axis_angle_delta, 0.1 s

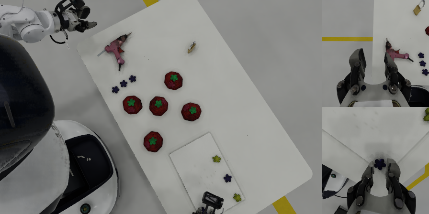R 346 -430 31, 30 20 -93, 56 -83 0, 30. L 356 434 152, 82 2 -58, 2 -100 0, 55. Camera 306 -177 1107, 10 17 -98, 86 -52 0

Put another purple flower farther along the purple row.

right position: 0.6 3.6 1.2; rotation: 0.02 -0.34 0.94 1.6; gripper: 1.8
left position: 0.0 0.0 0.0; gripper: 5.6
